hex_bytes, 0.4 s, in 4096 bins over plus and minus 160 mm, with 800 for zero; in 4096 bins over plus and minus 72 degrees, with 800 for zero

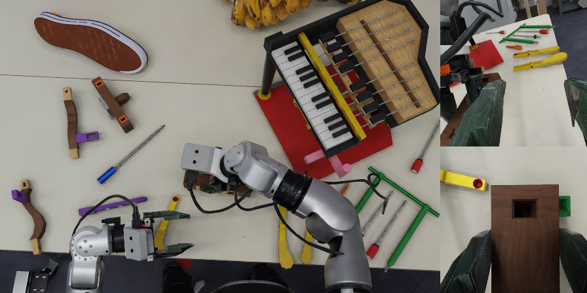R -32 885 224, -50 87 4, 15 4 99, 50. L -58 807 101, 98 14 13, 8 29 -95, 47. Camera 933, 0 95 31, 100 0 0

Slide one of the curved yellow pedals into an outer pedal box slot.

8047FE80080A804803E7380180B7FA75C76598D6E4
